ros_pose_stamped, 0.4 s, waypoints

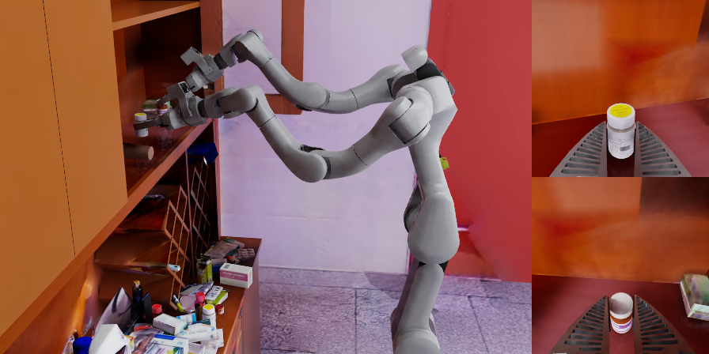R 835 -178 639, 82 9 -56, 10 -99 0, 35. L 836 37 607, 92 -26 -31, -27 -96 1, 40. Camera 175 1778 1093, 14 -93 -34, -99 -15 0
right_pose: {position: {x: 0.8346, y: -0.1778, z: 0.6386}, orientation: {x: -0.882, y: -0.044, z: -0.469, w: 0.025}}
right_gripper: {position: 0.0354}
left_pose: {position: {x: 0.8362, y: 0.0375, z: 0.6075}, orientation: {x: 0.802, y: -0.107, z: 0.581, w: 0.082}}
left_gripper: {position: 0.0399}

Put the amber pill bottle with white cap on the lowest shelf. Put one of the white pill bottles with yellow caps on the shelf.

right_pose: {position: {x: 0.8504, y: -0.1723, z: 0.6253}, orientation: {x: -0.888, y: -0.050, z: -0.456, w: 0.026}}
right_gripper: {position: 0.0243}
left_pose: {position: {x: 0.8515, y: 0.0366, z: 0.5913}, orientation: {x: 0.812, y: -0.107, z: 0.569, w: 0.076}}
left_gripper: {position: 0.0296}
